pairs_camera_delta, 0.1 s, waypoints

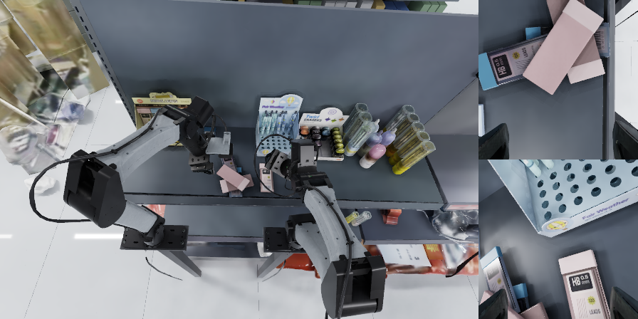R 128 7 854, -28 -22 93, 83 43 35, 71. L -91 7 815, 32 46 83, -1 88 -48, 73. Camera 844, 3 -50 -87

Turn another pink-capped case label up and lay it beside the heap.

R: position x=-12 y=-56 z=-52 rotation rx=+2.3 ry=-22.5 rz=+16.8 grip=+1 | L: position x=+61 y=+31 z=+30 rotation rx=+1.3 ry=+16.6 rz=+20.8 grip=-1
